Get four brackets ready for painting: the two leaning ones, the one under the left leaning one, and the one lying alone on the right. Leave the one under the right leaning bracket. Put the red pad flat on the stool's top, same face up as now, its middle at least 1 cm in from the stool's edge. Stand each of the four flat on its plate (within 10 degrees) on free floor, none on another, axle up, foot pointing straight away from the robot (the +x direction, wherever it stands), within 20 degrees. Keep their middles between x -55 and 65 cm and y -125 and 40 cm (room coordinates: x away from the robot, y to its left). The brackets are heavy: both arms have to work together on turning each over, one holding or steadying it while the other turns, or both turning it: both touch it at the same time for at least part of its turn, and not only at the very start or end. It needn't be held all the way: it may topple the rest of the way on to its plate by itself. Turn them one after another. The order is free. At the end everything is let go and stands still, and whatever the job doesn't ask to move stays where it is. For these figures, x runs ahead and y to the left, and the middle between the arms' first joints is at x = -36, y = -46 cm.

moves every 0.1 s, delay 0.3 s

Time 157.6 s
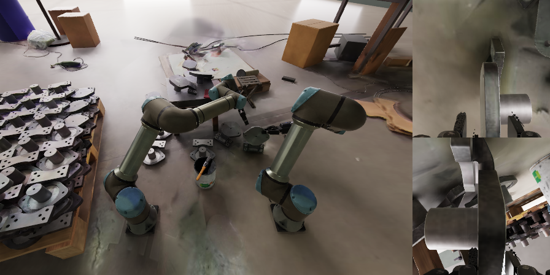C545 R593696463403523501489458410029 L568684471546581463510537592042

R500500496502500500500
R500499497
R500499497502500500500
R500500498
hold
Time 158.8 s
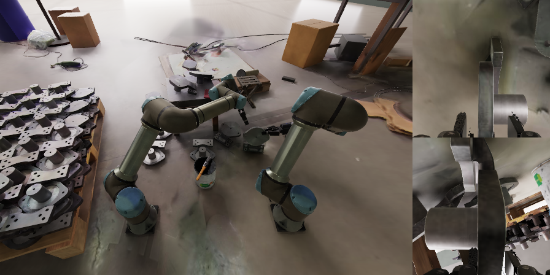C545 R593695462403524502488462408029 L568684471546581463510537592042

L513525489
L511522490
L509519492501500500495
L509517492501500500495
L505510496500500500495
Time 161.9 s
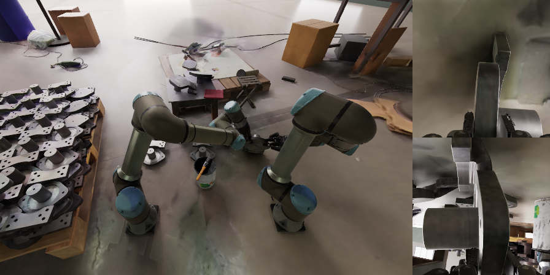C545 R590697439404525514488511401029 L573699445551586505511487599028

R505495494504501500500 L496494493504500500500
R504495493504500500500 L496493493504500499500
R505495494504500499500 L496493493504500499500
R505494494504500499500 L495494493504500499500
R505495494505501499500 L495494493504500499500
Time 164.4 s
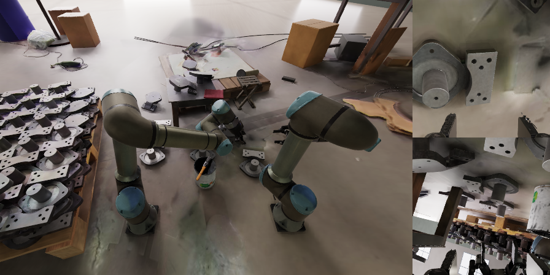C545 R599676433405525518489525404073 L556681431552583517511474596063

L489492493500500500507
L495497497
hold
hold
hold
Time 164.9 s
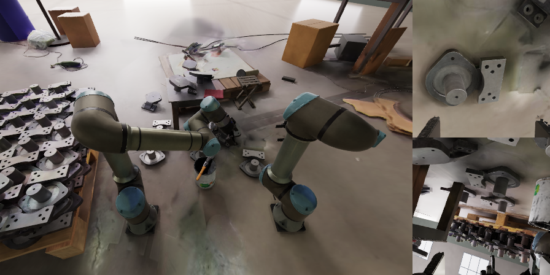C545 R599670433405525518488525404088 L545672424553583517511474596087

hold
hold
hold
hold
hold
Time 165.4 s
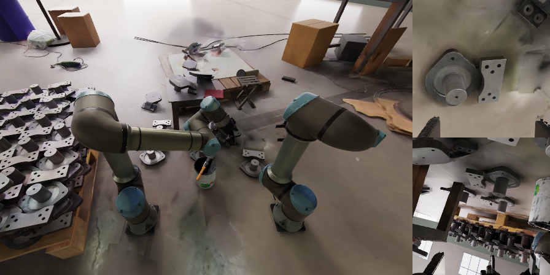C545 R599670433405525518488525404088 L545672424553583517511474596087

hold
hold
hold
hold
hold
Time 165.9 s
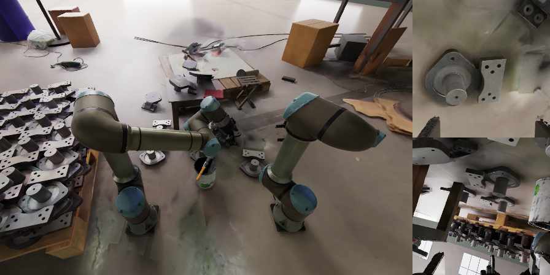C545 R599670433405525518489525404088 L545672424552583517511474596087

done
